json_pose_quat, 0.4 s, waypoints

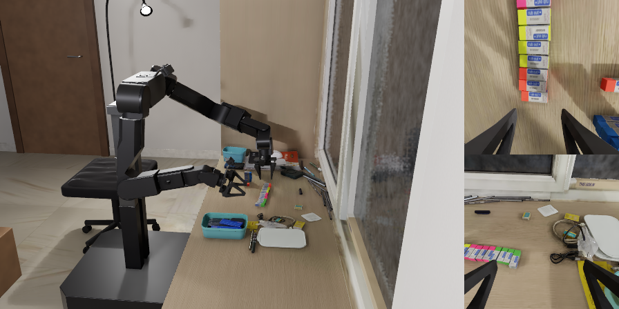R 446 -236 105, 94 -1 -34, 0 -100 3, 99. L 534 43 40, 8 -19 -98, -99 12 -10, 50. Camera 545 -1772 813, -9 94 -34, 100 9 0
{"right": {"position": [0.446, -0.236, 0.105], "rotation": [0.013, 0.818, 0.010, 0.575], "gripper": 0.099}, "left": {"position": [0.534, 0.043, 0.040], "rotation": [0.034, 0.657, -0.747, 0.095], "gripper": 0.050}}

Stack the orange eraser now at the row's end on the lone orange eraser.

{"right": {"position": [0.446, -0.238, 0.104]}, "left": {"position": [0.543, 0.034, 0.035], "rotation": [0.033, 0.654, -0.750, 0.097]}}
